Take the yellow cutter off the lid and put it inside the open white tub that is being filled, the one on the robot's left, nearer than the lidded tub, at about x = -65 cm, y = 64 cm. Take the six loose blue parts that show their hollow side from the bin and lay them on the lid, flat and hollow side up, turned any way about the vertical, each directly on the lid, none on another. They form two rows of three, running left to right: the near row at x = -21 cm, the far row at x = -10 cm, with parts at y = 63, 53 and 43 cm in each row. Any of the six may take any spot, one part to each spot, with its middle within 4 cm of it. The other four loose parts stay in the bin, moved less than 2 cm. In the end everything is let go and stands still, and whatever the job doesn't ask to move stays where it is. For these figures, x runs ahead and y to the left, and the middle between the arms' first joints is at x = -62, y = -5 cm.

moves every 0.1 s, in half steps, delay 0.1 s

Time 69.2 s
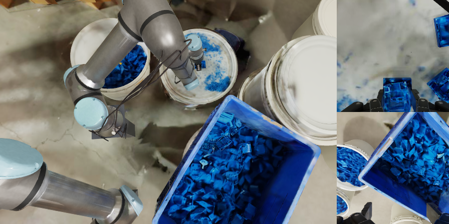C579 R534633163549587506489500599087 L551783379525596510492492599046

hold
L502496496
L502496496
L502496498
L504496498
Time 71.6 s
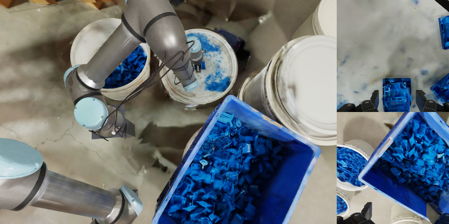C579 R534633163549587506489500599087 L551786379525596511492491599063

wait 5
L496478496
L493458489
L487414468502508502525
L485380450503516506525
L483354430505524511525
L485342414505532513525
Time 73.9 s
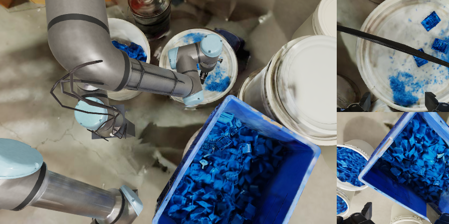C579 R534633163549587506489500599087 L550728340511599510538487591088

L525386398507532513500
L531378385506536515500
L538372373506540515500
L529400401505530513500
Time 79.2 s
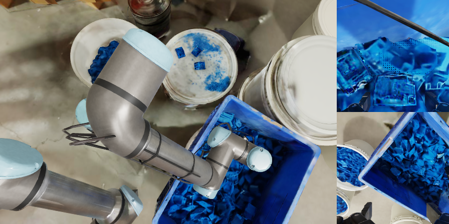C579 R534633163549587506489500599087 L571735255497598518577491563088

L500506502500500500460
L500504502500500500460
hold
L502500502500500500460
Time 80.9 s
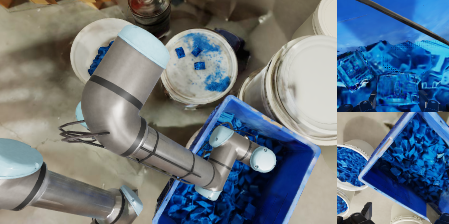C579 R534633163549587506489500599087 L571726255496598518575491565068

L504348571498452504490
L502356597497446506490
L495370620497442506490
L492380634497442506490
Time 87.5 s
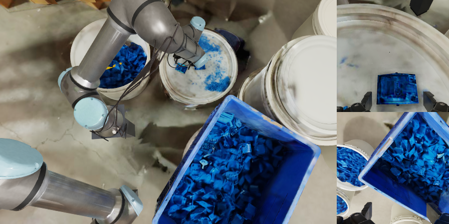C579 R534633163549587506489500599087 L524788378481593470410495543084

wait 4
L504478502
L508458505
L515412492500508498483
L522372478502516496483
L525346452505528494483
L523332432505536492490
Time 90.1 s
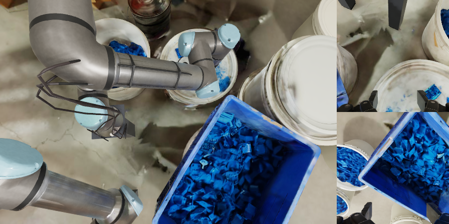C579 R534633163549587506489500599087 L536718328480598493454496589067

L530404391505534492500
L535400385505536492500
L540390374507540493500
L545382362507544493500
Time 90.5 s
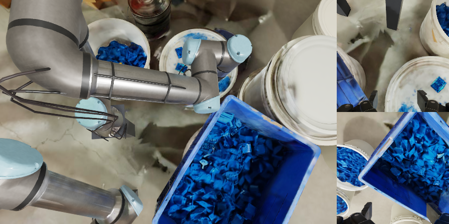C579 R534633163549587506489500599087 L540706314481598498468495595067

L536406391505534494500
L533412397505532494500
L533418403505530494500
L524436426503524494500
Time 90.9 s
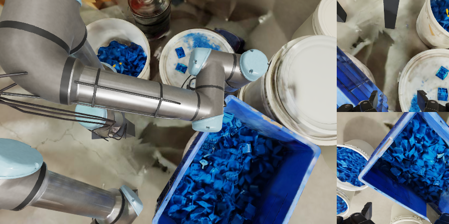C579 R534633163549587506489500599087 L545694300484599503482494598067

L518456448502516496500
L509472471502510496500
L506486485
L503492494
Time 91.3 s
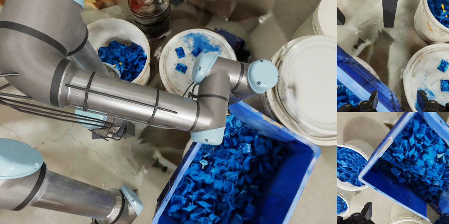C579 R534633163549587506489500599087 L547689294485599505489493599067

L500494496
L500496498
hold
hold
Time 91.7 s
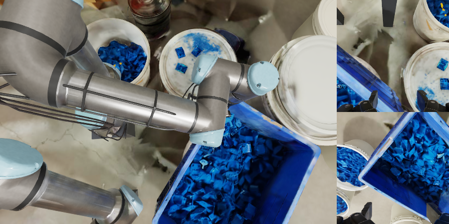C579 R534633163549587506489500599087 L547689294486599506489492599067

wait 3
L515506494
L551520471
L603544437
L660576393
L703612353500502500500
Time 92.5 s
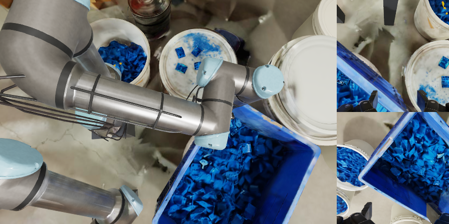C579 R534633163549587506489500599087 L555691289486599506489492599067

L669598373
L679628350
L675652336
L637626366
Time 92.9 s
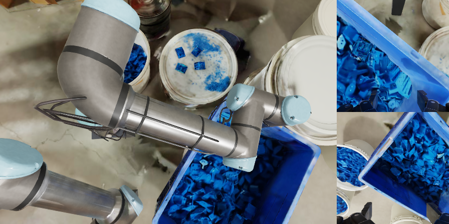C579 R534633163549587506489500599087 L577705272486599506490492599067

L630642359500502500500
L611638367
L589620387
L561590418
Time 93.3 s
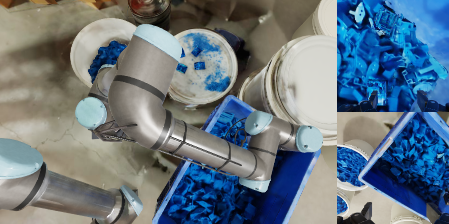C579 R534633163549587506489500599087 L593721256486599506490492599067

L538558450
L519532472
L509518487
L505510492
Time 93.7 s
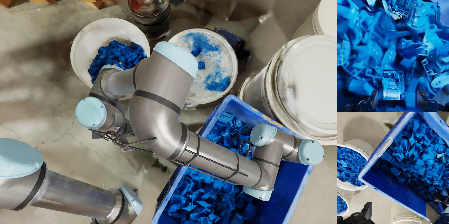C579 R534633163549587506489500599087 L597727250486599506491492599067

L502506496
L500504498
hold
hold
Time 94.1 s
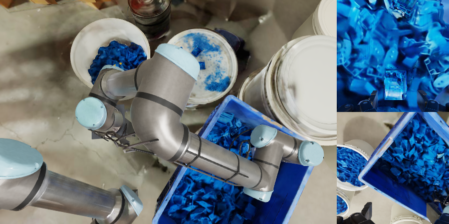C579 R534633163549587506489500599087 L597728249486599506491492599067

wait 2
L498512500
L498524500
L496528500
L496536500
L494540501
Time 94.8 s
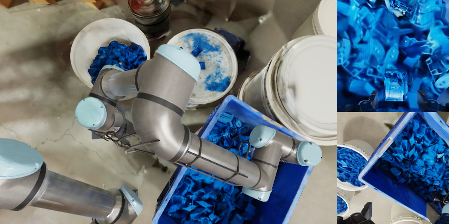C579 R534633163549587506489500599087 L597731249486599506491492599067

L496536502
L494538501
L494538501
L494536501
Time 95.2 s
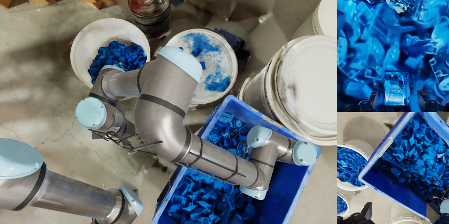C579 R534633163549587506489500599087 L597735249486599506491492599067

L496532502
L496524502
L498518502
L498512502500500500460
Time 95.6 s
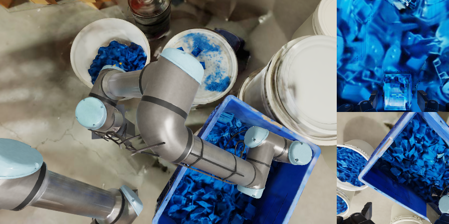C579 R534633163549587506489500599087 L596738250486599506491492599067

L498508502500500500460
L498504502500500500460
L500504502
L500502502500500500460
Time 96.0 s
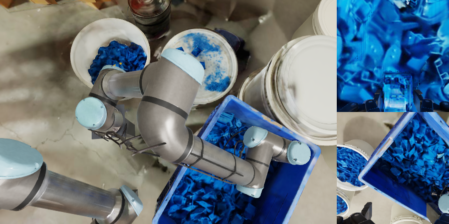C579 R534633163549587506489500599087 L596739250487599506491493599047

L500502500500500500460
L500502500500500500460
L500502500500500500460
hold
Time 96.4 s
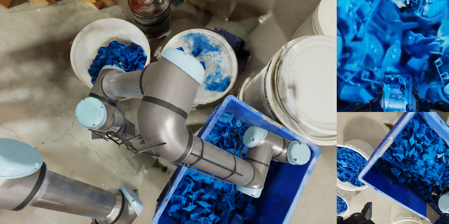C579 R534633163549587506489500599087 L596739250487599506491493599047

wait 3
L502480500
L504458498
L506412501500502500490
L510370503500504496490
L488356533501508492490
L463356562501510488490
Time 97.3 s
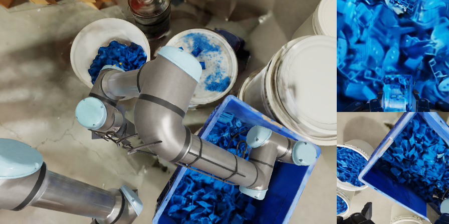C579 R534633163549587506489500599087 L597729250487599506492492599047

L440364590500512486490
L420376608500514486490
L434408587499510488490
L430412593499512488490
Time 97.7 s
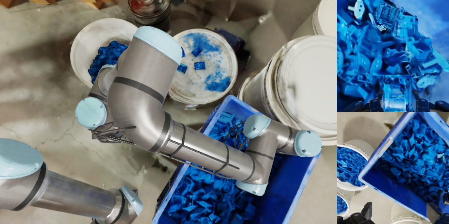C579 R534633163549587506489500599087 L589714260493599507497493600047

L425414599499512488490
L418406610500512486490
L411400619500514486490
L431420595501510488490
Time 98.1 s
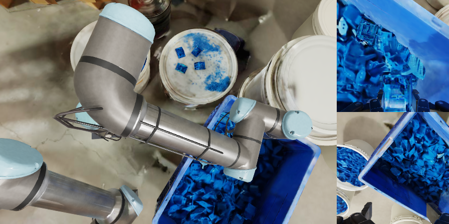C579 R534633163549587506489500599087 L580704272498600507501493600047

L429418599501512488490
L429416603501512488490
L423408614500512486490
L418400624500514486490
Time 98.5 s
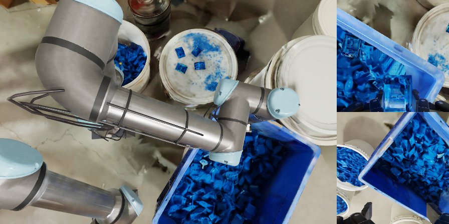C579 R534633163549587506489500599087 L572694285503600507506493600047

L435422598499510488490
L433420601499512488490
L432418605501512488490
L425408617501512488490
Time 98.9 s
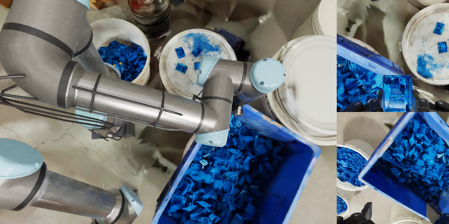C579 R534633163549587506489500599087 L564684297509599506510493599047

L420400628500514486490
L437422600499510490490
L442426594499510490490
L444430591501510490490
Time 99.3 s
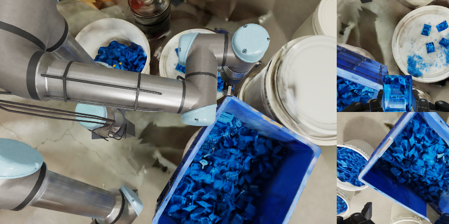C579 R534633163549587506489500599087 L555673311514599506515492599047

L456446568501508492490
L469460549501506494490
L481476528
L491486513
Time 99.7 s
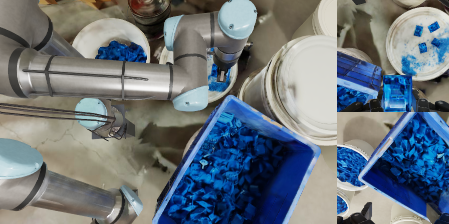C579 R534633163549587506489500599087 L551667319517598506518491598047

L495492508
L498496504
L498496502
hold
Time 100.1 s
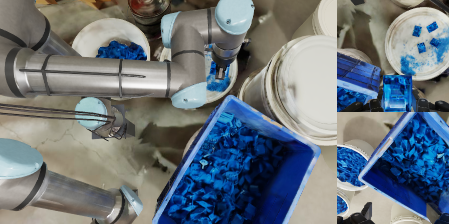C579 R534633163549587506489500599087 L550667320518598505518491598047

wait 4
L506508501
L519526506
L540558516
L561598529
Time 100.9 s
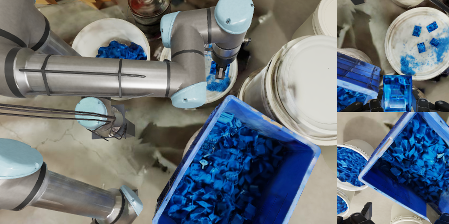C579 R534633163549587506489500599087 L551668320518598505518491598047

L580642545
L590684558
L593722572
L570682558
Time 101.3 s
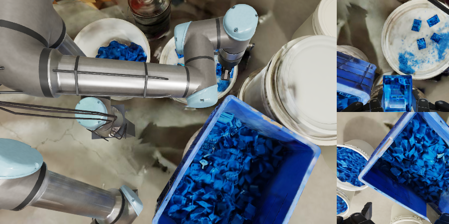C579 R534633163549587506489500599087 L561685326518598505518491598047

L561706567
L546730573
L532688560
L521720569
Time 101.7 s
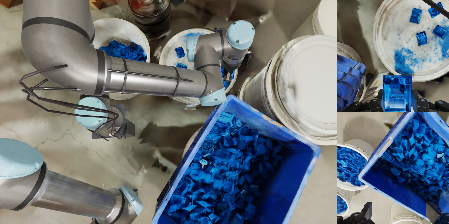C579 R534633163549587506489500599087 L569710334518598505518491598047

L504742575
L498696560
L481718564
L461728564
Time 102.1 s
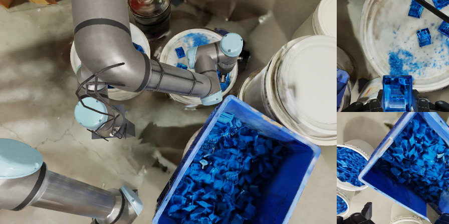C579 R534633163549587506489500599087 L570735342518598505518491598047

L443744566
L448694551
L437688547
L431674541
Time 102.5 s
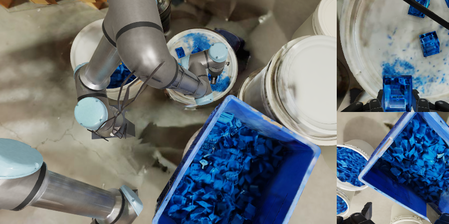C579 R534633163549587506489500599087 L565761349518598505518491598047

L426664536
L429644529
L442610520
L459572512
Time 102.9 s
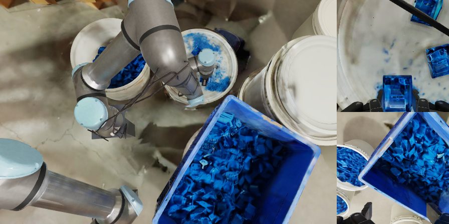C579 R534633163549587506489500599087 L557780353518598506518491598047

L473544507
L483524504
L490514501
L494508501
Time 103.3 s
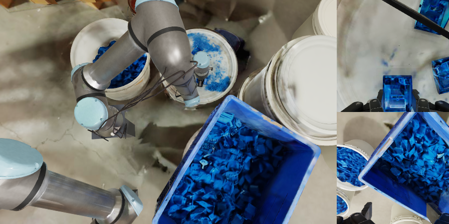C579 R534633163549587506489500599087 L555784354518598506518491598047

L496506500
L496504500
hold
hold
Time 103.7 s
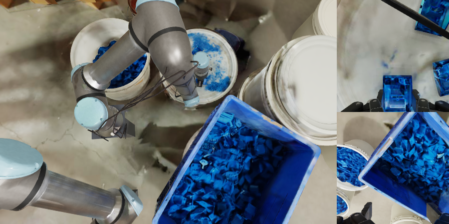C579 R534633163549587506489500599087 L554785354518598505518491598047

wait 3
L502508500
L502516500
L502520500
L502520500
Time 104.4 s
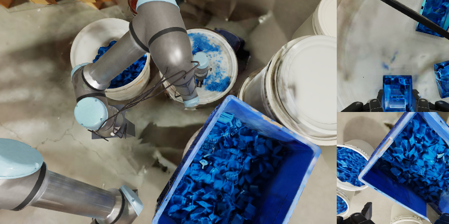C579 R534633163549587506489500599087 L554786354518598505518491598047

L502516500500500500517
L502510500500500500517
L502506500500500500517
L502502500500500500517
